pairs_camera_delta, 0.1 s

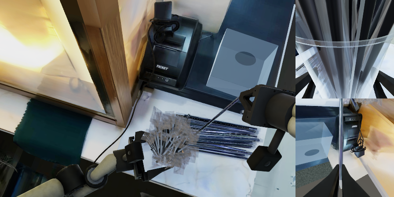R 184 -2 679, -37 -23 90, -90 -15 -41, 4. L 48 140 936, 98 -16 14, 20 93 -30, 75. Camera 984, 0 -31 -95

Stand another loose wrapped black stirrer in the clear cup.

R: position x=-27 y=+8 z=-1 rotation rx=+6.0 ry=+1.8 rz=-7.6 grip=-4 | L: grip=-7
